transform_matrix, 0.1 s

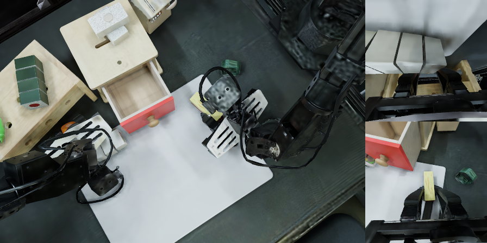R 0 -146 18, 69 15 -71, 20 -98 -1, 24. L 139 126 17, 54 6 -84, -10 100 1, 34. Camera -119 -8 705, 19 -11 -98, -57 -82 -2
right matrix: 0.694 0.202 0.691 0.000 0.138 -0.979 0.148 -0.146 0.706 -0.008 -0.708 0.018; gripper: 0.024
left matrix: -0.834 -0.097 0.543 0.139 -0.076 0.995 0.062 0.126 -0.546 0.011 -0.838 0.017; gripper: 0.034

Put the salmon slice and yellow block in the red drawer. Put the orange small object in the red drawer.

right matrix: 0.734 0.172 0.657 0.001 0.127 -0.985 0.116 -0.147 0.668 -0.002 -0.745 0.043; gripper: 0.012
left matrix: -0.836 -0.099 0.540 0.124 -0.076 0.995 0.064 0.125 -0.543 0.012 -0.839 0.040; gripper: 0.020
